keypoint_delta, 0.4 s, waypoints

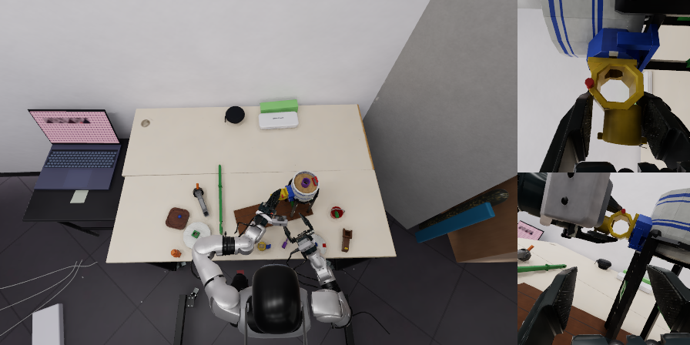R 115 959 264, -53 -34 77, 83 -36 42, 69. L 63 903 351, 56 -6 83, 6 100 3, 39. Camera 1116, -1 90 44, 100 1 0

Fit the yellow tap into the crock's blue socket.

R500500500496501498504498502 L500501500501514500500487500
